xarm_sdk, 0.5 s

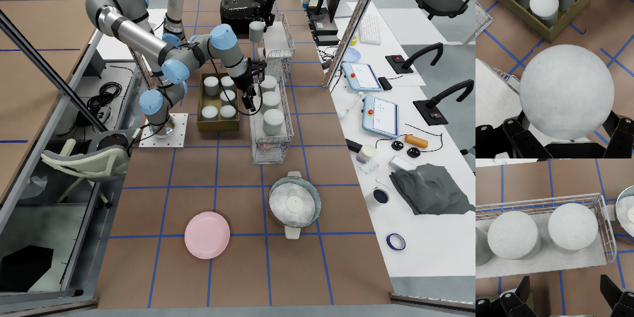R 498 -484 337, 37 -3 -93, -8 -100 0, 87. L 564 191 268, -28 -26 -92, -68 73 0, 84. Camera 427 -1134 1008, 0 49 -87, 100 -1 -1
right.set_servo_cartesian([498.0, -483.9, 336.6, 179.9, -22.0, -4.6])
right.set_gripper_position(845)
left.set_servo_cartesian([563.7, 191.1, 267.6, 179.8, -22.4, -137.2])
left.set_gripper_position(813)

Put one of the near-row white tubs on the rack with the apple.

right.set_servo_cartesian([498.0, -483.7, 336.6, 179.9, -22.0, -4.6])
right.set_gripper_position(850)
left.set_servo_cartesian([661.6, 311.5, 271.8, 179.9, -22.1, -123.3])
left.set_gripper_position(425)
